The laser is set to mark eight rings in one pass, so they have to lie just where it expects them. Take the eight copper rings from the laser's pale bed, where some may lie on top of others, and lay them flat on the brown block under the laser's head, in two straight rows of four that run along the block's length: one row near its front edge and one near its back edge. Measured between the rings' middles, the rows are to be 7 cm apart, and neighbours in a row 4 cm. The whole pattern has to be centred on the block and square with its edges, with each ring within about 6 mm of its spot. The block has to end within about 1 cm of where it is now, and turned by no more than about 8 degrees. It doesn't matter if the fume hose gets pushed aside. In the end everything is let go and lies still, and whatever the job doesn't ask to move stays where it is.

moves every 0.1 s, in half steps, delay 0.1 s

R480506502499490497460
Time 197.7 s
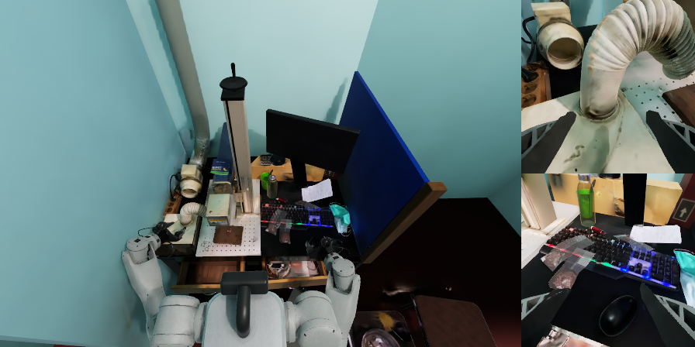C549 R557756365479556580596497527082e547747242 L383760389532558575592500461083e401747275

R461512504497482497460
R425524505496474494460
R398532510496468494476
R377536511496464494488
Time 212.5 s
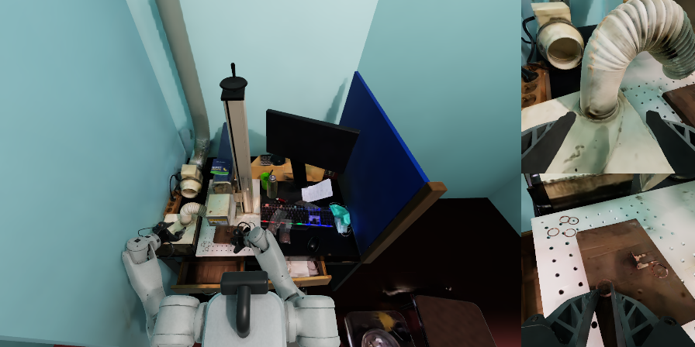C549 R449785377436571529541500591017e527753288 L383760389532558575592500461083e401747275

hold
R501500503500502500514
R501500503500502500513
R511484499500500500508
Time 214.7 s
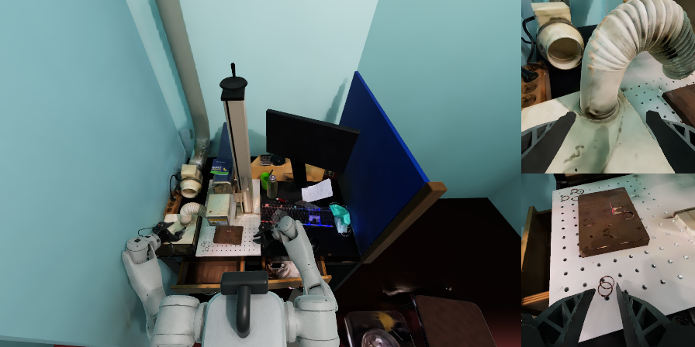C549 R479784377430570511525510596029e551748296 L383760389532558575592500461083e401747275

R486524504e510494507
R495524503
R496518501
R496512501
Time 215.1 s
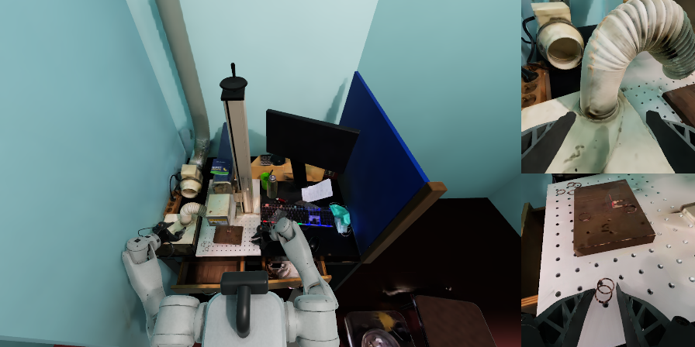C549 R477789378430571511525510596029e551748297 L383760389532558575592500461083e401747275

R497506501
R500506500
R501506498
R501506498
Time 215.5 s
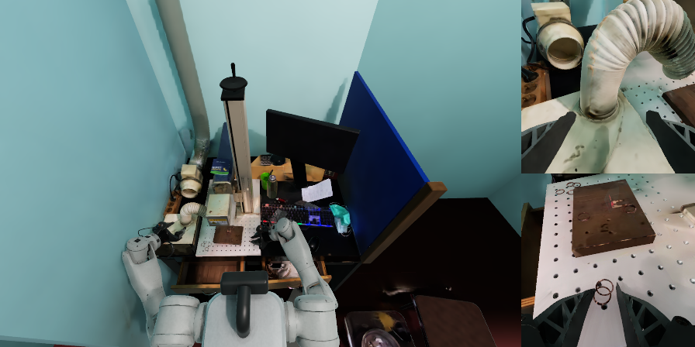C549 R476789378430570511525510596029e551748297 L383760389532558575592500461083e401747275

R501506498
R501506498
R501506498
R501506498
R501504498498502499484
R501504498498502499484
R499504497498500499490
hold
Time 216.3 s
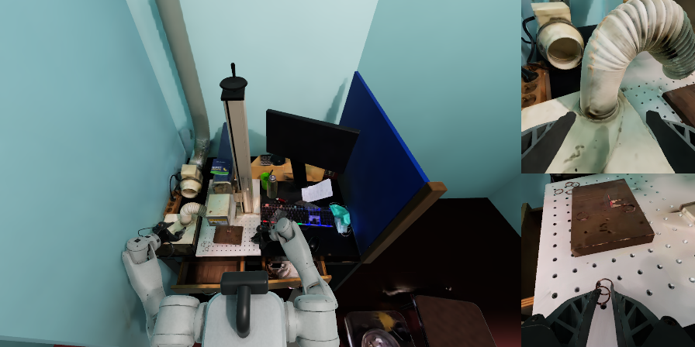C549 R477789379430570512526510596017e551748297 L383760389532558575592500461083e401747275

R499488497
R501476498e518490508
R499462502502500501507e524488512
R502454507
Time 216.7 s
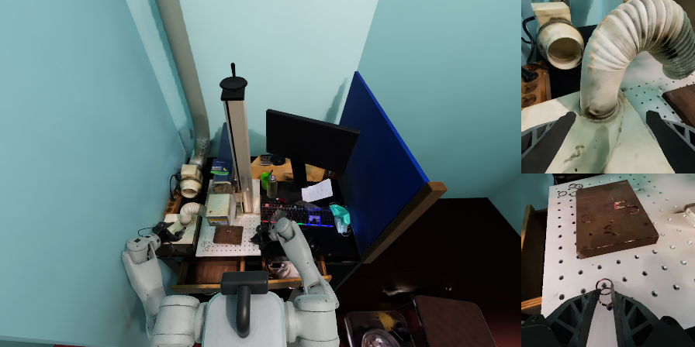C549 R476788377430571510526512596017e552747297 L383760389532558575592500461083e401747275

R499464504
R499476504
R501488504
R501490504
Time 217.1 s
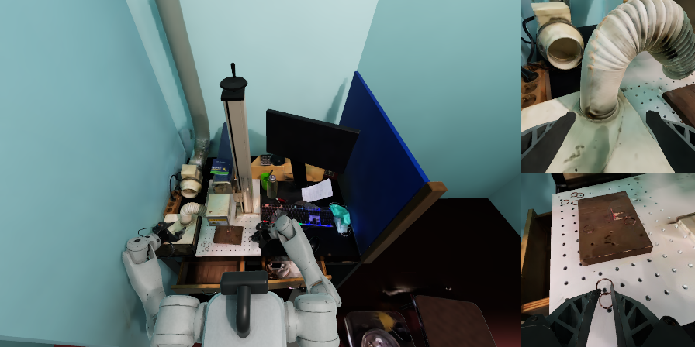C549 R476783378430571511526510596017e554746298 L383760389532558575592500461083e401747275

R501492504
R501492504
R501492503
R501494503
R499496502
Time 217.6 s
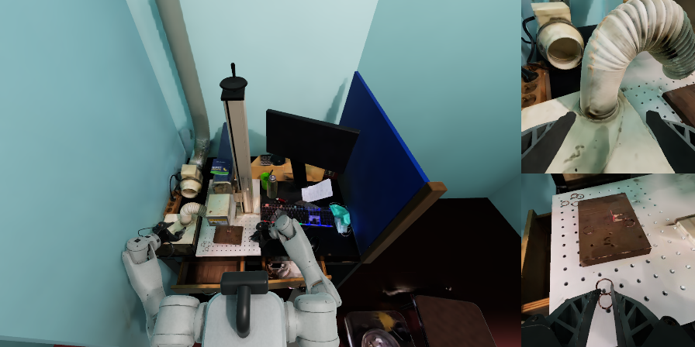C549 R476782378430570511526510596017e554746299 L383760389532558575592500461083e401747275

hold
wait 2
R488498513503500499500
R476496524505500497500
R452496544509500499500
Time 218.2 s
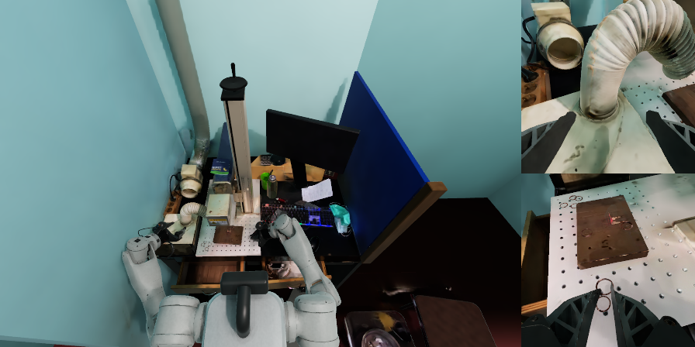C549 R475782380430570512526509596017e553746300 L383760389532558575592500461083e401747275

R439496558509500497500
R438502556509498497500
R446508550509498497500
R467520530507500498500
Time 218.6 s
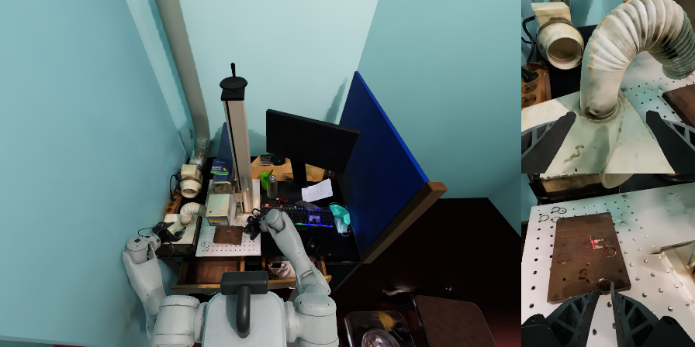C549 R464781390431571517526502597017e544744308 L383760389532558575592500461083e401747275

R482524517
R494522506
R496514501
R497504501
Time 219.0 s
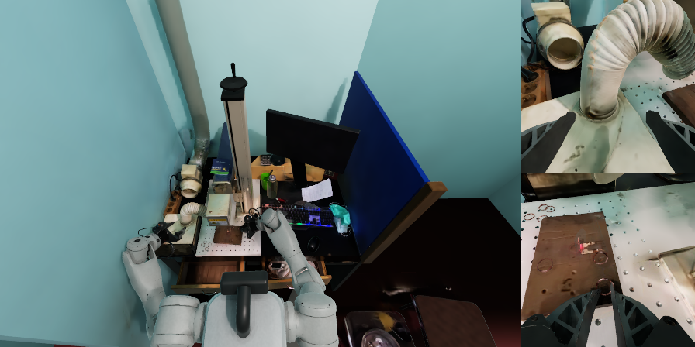C549 R461785393431570518526501597017e540743310 L383760389532558575592500461083e401747275

hold
hold
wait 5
R500500500500500500514
R500498500500500500512
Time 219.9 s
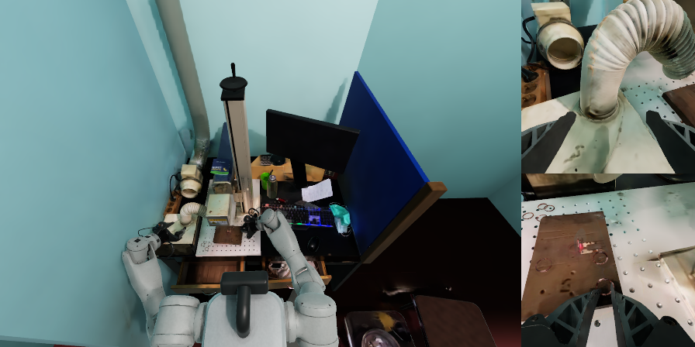C549 R461785394432571518526500597019e540743310 L383760389532558575592500461083e401747275

R508484494500500500507
R514468488
R545474464
R570484445
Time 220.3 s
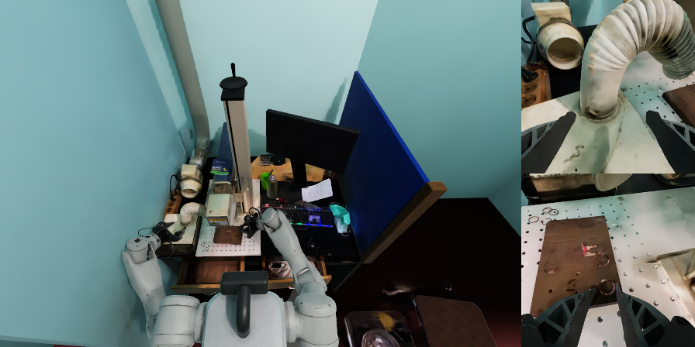C549 R463781392432571519526499597028e543744308 L383760389532558575592500461083e401747275

R578500439
R569504440
R558510449
R549510459
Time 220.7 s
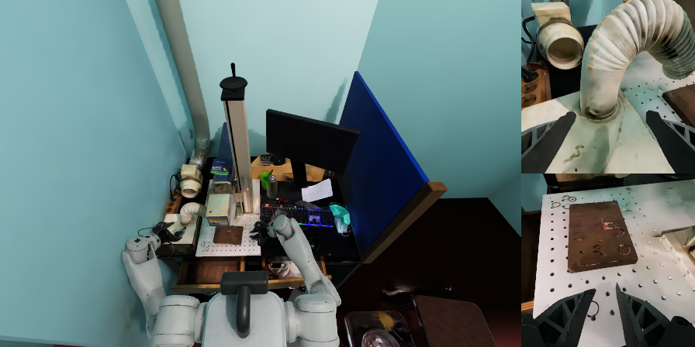C549 R477780381432571519526499597028e554746298 L383760389532558575592500461083e401747275

R533508470
R523506480
R510504488
R506502496
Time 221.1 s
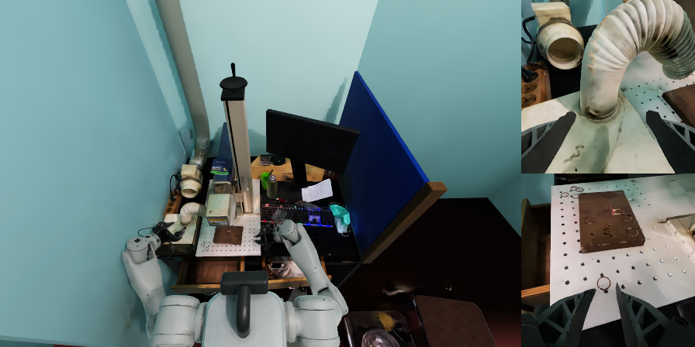C549 R483782376432571519526500597028e559746292 L383760389532558575592500461083e401747275

hold
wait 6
R491510501
R480522502
R476528503
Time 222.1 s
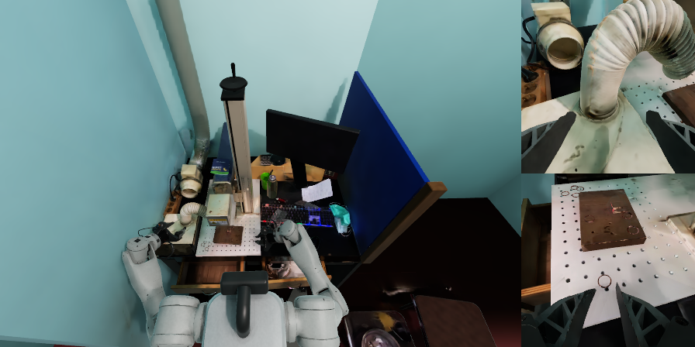C549 R482783376432571518526500597028e559747292 L383760389532558575592500461083e401747275

R480528504
R486526504
R491524503
R493518502
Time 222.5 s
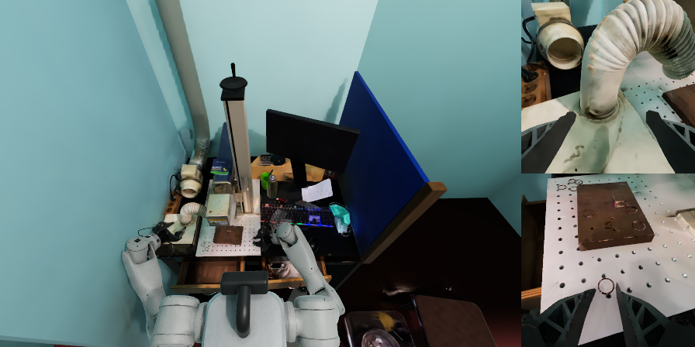C549 R479788377431570518526500597028e556748292 L383760389532558575592500461083e401747275

R496514501
R497508501
R497504501
R498504499
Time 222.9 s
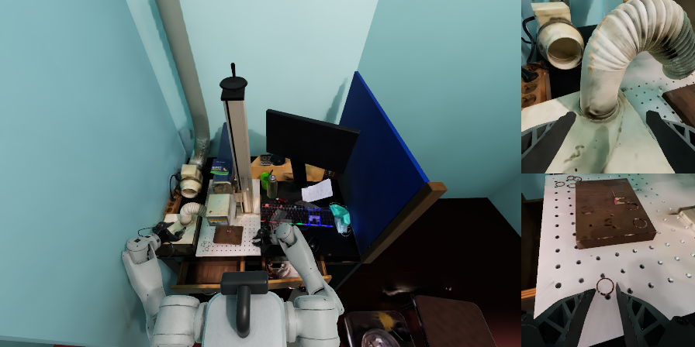C549 R479790377431570518526500597028e555748292 L383760389532558575592500461083e401747275

R500504500
R500504500
R500504500
R500504500
R500504500
R500504500501500498485
R500504500501500498485
R500504500500500500490
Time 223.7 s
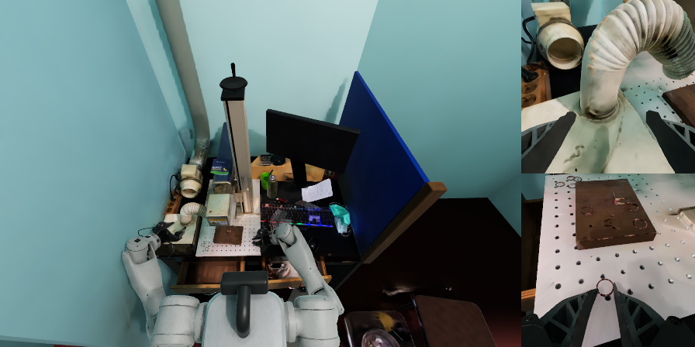C549 R478790377431570518526500597020e555748292 L383760389532558575592500461083e401747275

R502502501
R502490501
R502476501
R500462500501500498506
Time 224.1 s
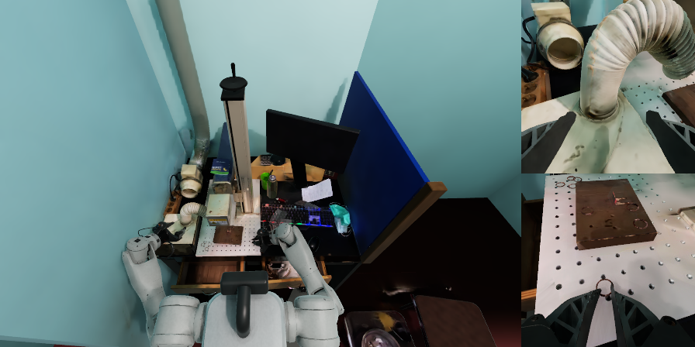C549 R478789376431570518526500597017e555748292 L383760389532558575592500461083e401747275

R501454503
R501466504
R501480504
R501490503
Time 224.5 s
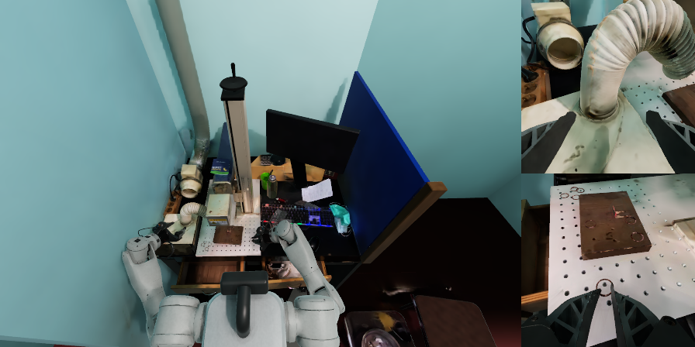C549 R478783376432571518526500597017e556747293 L383760389532558575592500461083e401747275

R501492503
R501496503
R501496503
R501496503
R501496503
R501496503
hold
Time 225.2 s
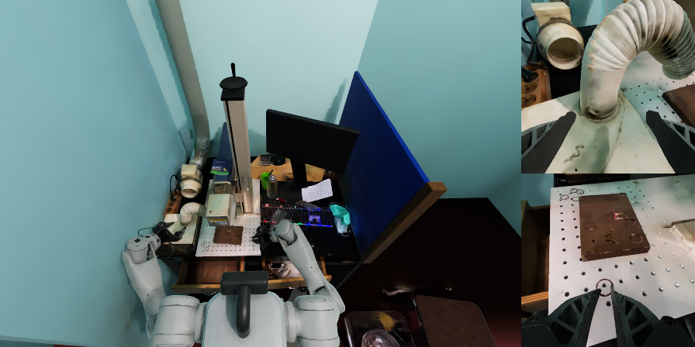C549 R478782377432571518526500597017e557747294 L383760389532558575592500461083e401747275

hold
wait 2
R485498500
R469498498
R440496498
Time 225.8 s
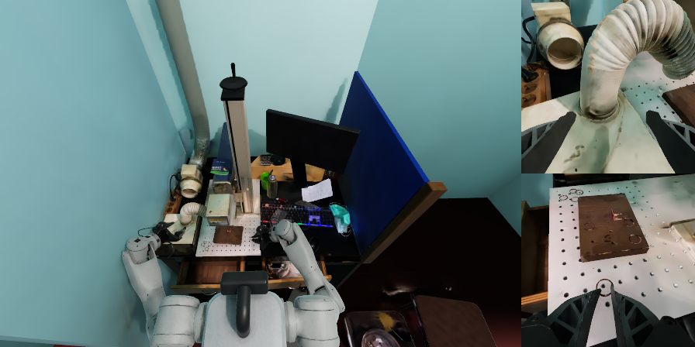C549 R477782377432571519526500597017e555747294 L383760389532558575592500461083e401747275

R423494497
R424502495
R434510496
R457520497
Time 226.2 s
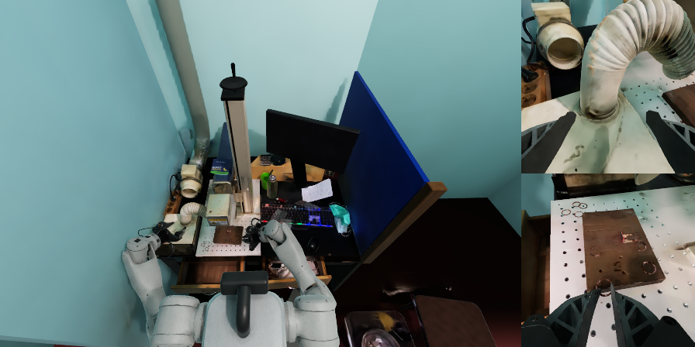C549 R464782376432571519526499597017e549748297 L383760389532558575592500461083e401747275

R475522498
R490518499
R494512498
R497508497
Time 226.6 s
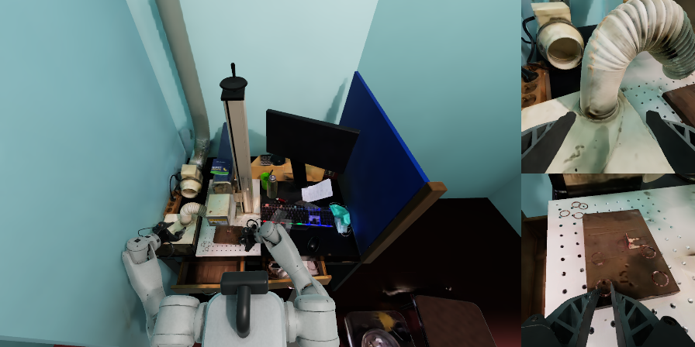C549 R460784377432571519526499597017e545749297 L383760389532558575592500461083e401747275

R497506497
R497504497
R497502497
R497502497
R496502499
hold
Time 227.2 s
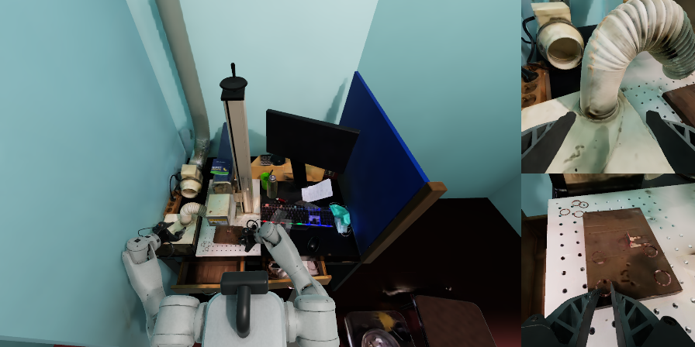C549 R459785376432571519526500597017e545749297 L383760389532558575592500461083e401747275

hold
hold
hold
R500498500500500500524
R500498500500500500524
